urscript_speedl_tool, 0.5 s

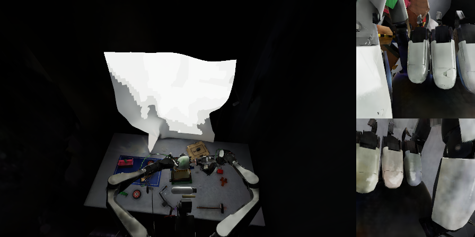R 167 1136 521, -54 43 72, -1 -86 51, 18, tips 44 94 68, 46 49 74, 26 76 6, 41 75 -7, 54 72 -21. L 25 1117 520, 0 100 9, 100 0 8, 11, tips 46 -89 65, 44 -51 67, 25 -71 7, 30 -78 -18, 50 -69 -22. Camera 1209, 0 77 64, 100 -1 0

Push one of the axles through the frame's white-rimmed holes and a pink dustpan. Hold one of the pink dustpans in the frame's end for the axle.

speedl(in_tool([0.019, 0.000, 0.011, 0.00, 0.00, 0.00]), a=5) # right
rq_move(255) # right
set_thumb([0.000, 0.000, 0.000]) # right
set_index([0.000, 0.000, 0.000]) # right
set_middle([0.000, 0.000, 0.000]) # right
set_ring([0.000, 0.000, 0.000]) # right
set_little([0.000, 0.000, 0.000]) # right
speedl(in_tool([-0.003, 0.003, -0.002, -0.01, 0.00, 0.01]), a=5) # left
rq_move(255) # left
set_thumb([0.000, 0.000, 0.000]) # left
set_index([0.000, 0.000, 0.000]) # left
set_middle([0.000, 0.000, 0.000]) # left
set_ring([0.000, 0.000, 0.000]) # left
set_little([0.000, 0.000, 0.000]) # left
